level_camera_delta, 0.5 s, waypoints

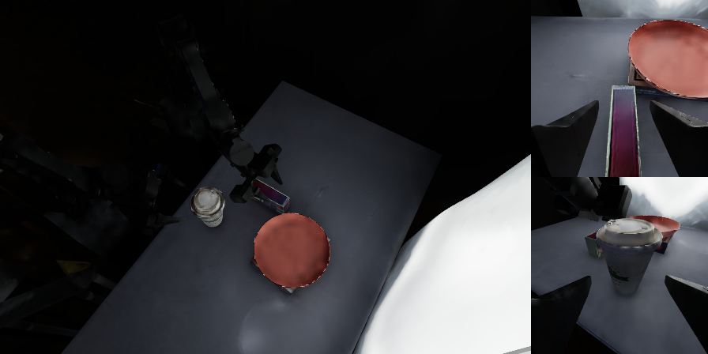R -220 857 379, 94 35 -6, -6 0 -100, 86. L 20 853 417, 63 68 -38, -52 1 -86, 59. Camera 944, 0 88 47, 100 0 0

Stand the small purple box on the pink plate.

R500499500500500500501 L491541505499501500499
